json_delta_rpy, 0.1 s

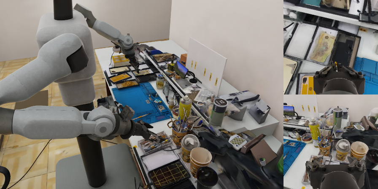R 291 -347 208, 78 19 -60, 25 -97 2, 89. L 458 461 61, 33 9 -94, 29 -96 1, 7. Camera 21 -927 852, 26 78 -57, 95 -32 -1

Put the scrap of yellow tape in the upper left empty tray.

{"left": {"position": {"x": 4.0, "y": 13.7, "z": 0.3}, "rotation": {"roll": 0.7, "pitch": -0.9, "yaw": 0.1}, "grip": 0.03}}
